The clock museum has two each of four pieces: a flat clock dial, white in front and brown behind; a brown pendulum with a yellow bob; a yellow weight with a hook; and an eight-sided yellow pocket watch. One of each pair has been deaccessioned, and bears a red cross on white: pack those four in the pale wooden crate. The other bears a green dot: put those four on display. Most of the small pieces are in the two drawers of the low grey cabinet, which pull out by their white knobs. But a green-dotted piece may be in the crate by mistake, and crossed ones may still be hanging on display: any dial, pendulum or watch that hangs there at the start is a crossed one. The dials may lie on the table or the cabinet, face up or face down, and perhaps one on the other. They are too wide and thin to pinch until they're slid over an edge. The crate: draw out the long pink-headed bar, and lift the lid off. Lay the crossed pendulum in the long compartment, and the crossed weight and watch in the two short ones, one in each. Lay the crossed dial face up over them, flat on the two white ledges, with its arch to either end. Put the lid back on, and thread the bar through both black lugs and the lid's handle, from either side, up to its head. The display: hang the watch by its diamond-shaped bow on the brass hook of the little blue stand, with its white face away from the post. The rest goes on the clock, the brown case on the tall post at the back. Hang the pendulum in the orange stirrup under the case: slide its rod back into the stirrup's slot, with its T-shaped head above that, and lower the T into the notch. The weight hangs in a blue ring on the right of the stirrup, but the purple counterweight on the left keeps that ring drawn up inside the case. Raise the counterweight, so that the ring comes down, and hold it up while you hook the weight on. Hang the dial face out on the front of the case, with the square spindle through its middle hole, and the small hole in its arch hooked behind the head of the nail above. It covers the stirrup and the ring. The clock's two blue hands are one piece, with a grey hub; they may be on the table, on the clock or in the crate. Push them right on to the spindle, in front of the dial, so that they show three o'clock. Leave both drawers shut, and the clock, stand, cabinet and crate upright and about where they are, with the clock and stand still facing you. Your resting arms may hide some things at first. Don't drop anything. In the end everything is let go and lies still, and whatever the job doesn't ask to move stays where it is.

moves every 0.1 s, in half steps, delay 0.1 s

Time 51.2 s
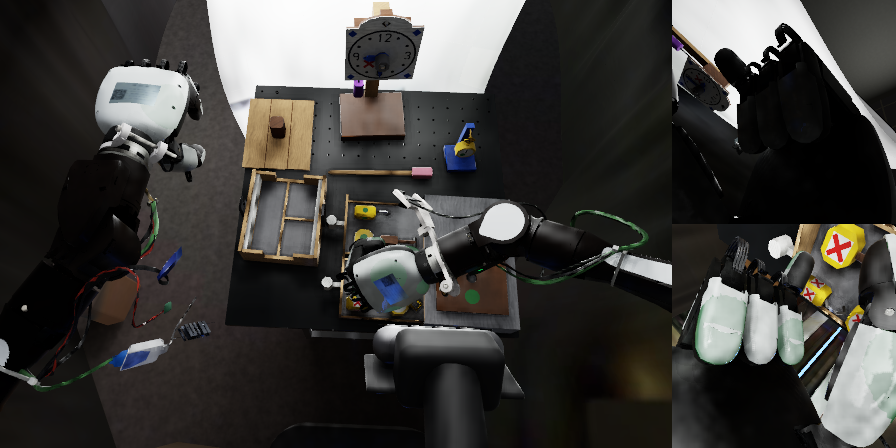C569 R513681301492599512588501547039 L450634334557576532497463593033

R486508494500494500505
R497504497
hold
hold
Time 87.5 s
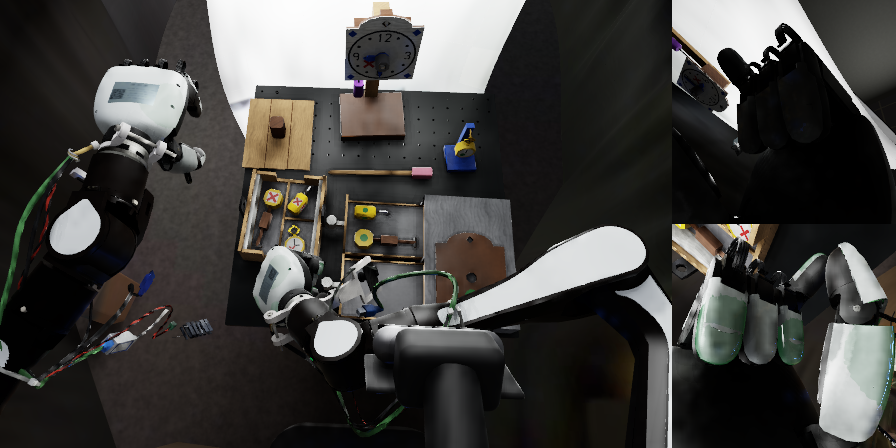C569 R492680287509599487568484429000 L450634334557576532496463593041

R501524501
R503536500
R503542497
R510538496
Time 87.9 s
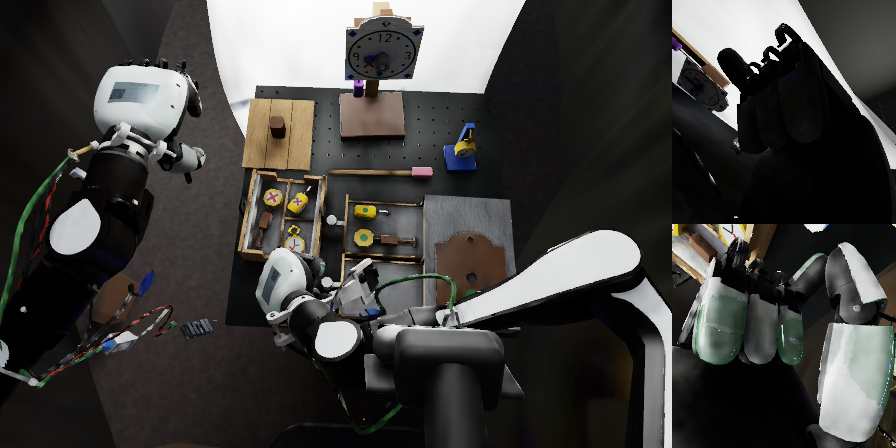C569 R492684287510599487568484428000 L450634334557576532496463593041

R517530494500502500500
R520516497
R521506498
R516500501
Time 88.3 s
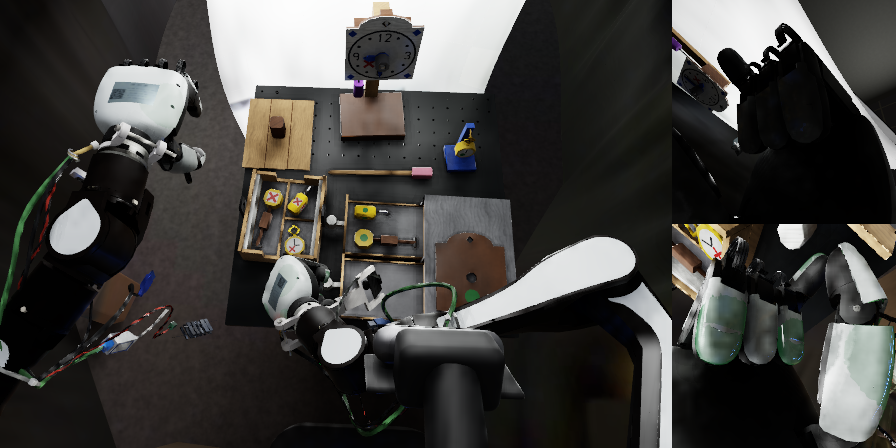C569 R494689286509599487568484428000 L450634334557576532496463593041

R511498503
R511498503
R514500503
R530500501
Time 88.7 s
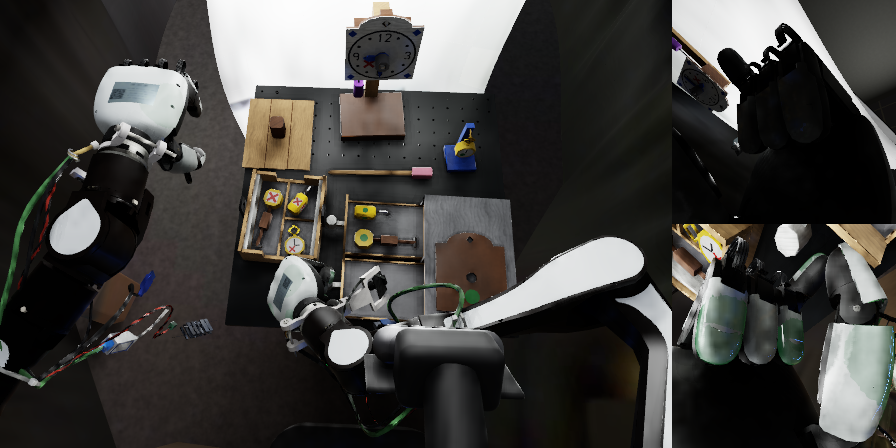C569 R496689286509599487568484429000 L450634334557576532496463593041

R541500501
R565502500
R582502499
R569502501
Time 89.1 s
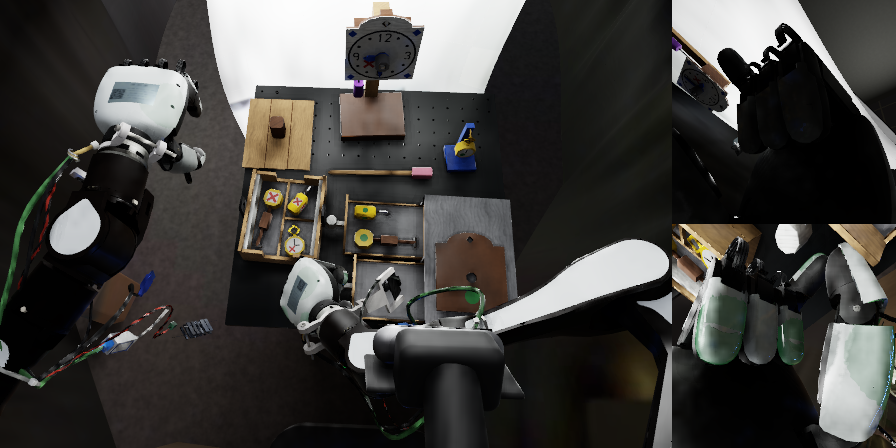C569 R502689285508599488569486429000 L450634334557576532496463593042

R575504501
R579502499
R578502501
R574502502
